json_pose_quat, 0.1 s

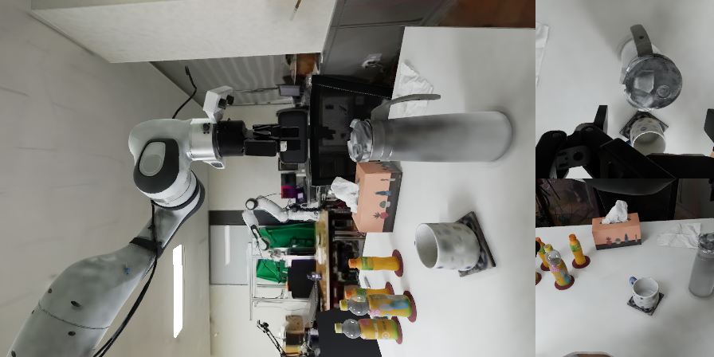R 585 -373 356, -1 0 -100, -98 -19 1, 84. Camera 102 -614 386, 81 58 7, 5 6 -100
{"arm": {"position": [0.585, -0.373, 0.356], "rotation": [0.001, 0.773, -0.635, -0.004], "gripper": 0.084}}

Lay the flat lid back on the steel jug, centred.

{"arm": {"position": [0.585, -0.375, 0.358], "rotation": [0.001, 0.773, -0.634, -0.004]}}
